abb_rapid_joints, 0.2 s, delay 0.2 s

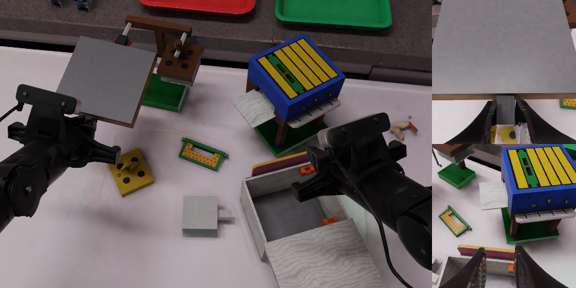R joints 31 73 -46 -4 11 6, 325 -99 222, 71 42 -57, 50 -87 -1, 23. L joints -6 70 -37 -13 5 16, 345 256 194, 81 -7 -58, -13 -99 -6, 16. Camera 2 15 752, 51 6 -86, 11 -99 0
T_ROB_R: MoveAbsJ [30.6,73.5,-45.7,-4.1,11.2,5.6], vmax, fine, tool0;
T_ROB_R: g_MoveTo 23.4;
T_ROB_L: MoveAbsJ [-5.7,70.3,-37.0,-13.4,5.0,16.1], vmax, fine, tool0;
T_ROB_L: g_MoveTo 15.5;

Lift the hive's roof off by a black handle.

T_ROB_R: g_MoveTo 23.6;
T_ROB_L: MoveAbsJ [1.5,75.2,-30.2,-11.5,-5.4,13.7], vmax, fine, tool0;
T_ROB_L: g_MoveTo 0.0;
